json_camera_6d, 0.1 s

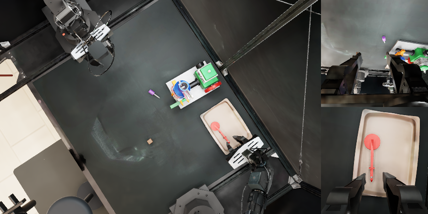R 294 141 991, -20 -25 95, 76 -65 -1, 28. L -193 -172 866, 39 46 80, 73 -68 3, 44. Camera 1059, 0 -4 -100
{"right": {"position": [0.294, 0.141, 0.991], "rotation": [-0.616, -0.720, -0.319, 0.763, -0.646, -0.014], "gripper": 0.028}, "left": {"position": [-0.193, -0.172, 0.866], "rotation": [-0.557, -0.571, 0.604, 0.732, -0.681, 0.031], "gripper": 0.044}}

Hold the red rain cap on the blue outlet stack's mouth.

{"right": {"position": [0.293, 0.146, 1.002], "rotation": [-0.595, -0.739, -0.316, 0.774, -0.633, 0.022], "gripper": 0.028}, "left": {"position": [-0.193, -0.172, 0.866], "rotation": [-0.557, -0.570, 0.604, 0.731, -0.682, 0.031], "gripper": 0.045}}
